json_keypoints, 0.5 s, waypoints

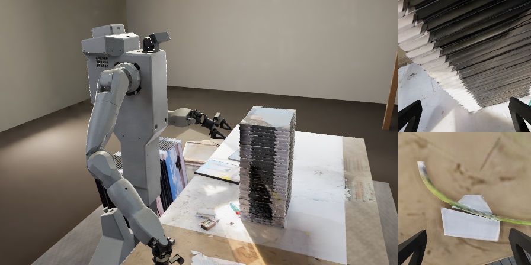R 429 -602 23, -1 4 -100, 89 -45 -2, 86. L 443 258 419, 93 2 -38, -12 -93 -34, 90. Camera 984 -1643 1142, -33 88 -34, 94 35 0
{"right": {"points": [430.0, -607.0, 143.2, 382.0, -578.2, 24.6, 476.7, -625.7, 22.0]}, "left": {"points": [331.7, 255.2, 464.5, 436.6, 206.6, 400.8, 449.2, 308.9, 437.8]}}

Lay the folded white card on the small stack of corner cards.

{"right": {"points": [430.6, -606.4, 130.8, 383.4, -577.7, 11.5, 479.1, -626.0, 10.2]}, "left": {"points": [331.7, 255.2, 464.5, 436.6, 206.7, 400.9, 449.2, 308.8, 437.8]}}
